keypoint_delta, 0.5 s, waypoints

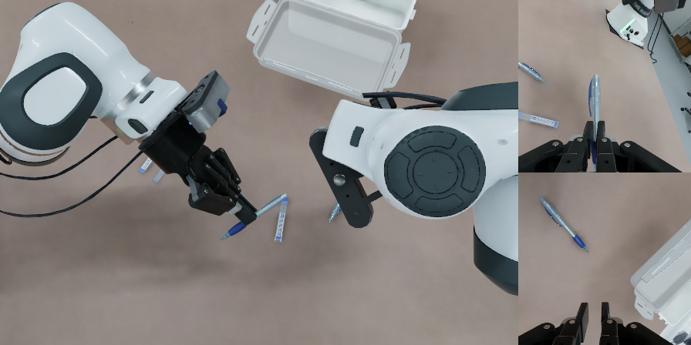R 199 634 358, 17 82 55, -45 -43 78, 18. L -9 673 259, 67 55 -49, -13 -57 -81, 8. Camera 799, 1 90 43, 100 -1 0

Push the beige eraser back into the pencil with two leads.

R587508548477520458484533456 L508477506476520495471517486
